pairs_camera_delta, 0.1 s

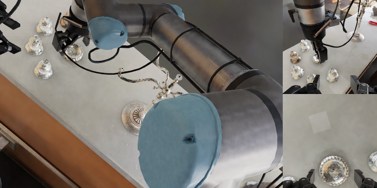R -198 -136 959, -36 42 84, -74 42 -53, 78. L -293 -131 763, 40 29 87, 17 91 -38, 63. Camera 847, 36 -42 -83

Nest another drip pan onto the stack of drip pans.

R: position x=+17 y=+1 z=-21 rotation rx=+0.0 ry=-0.1 rz=+0.0 grip=-1 | L: position x=+0 y=+0 z=+0 grip=-1
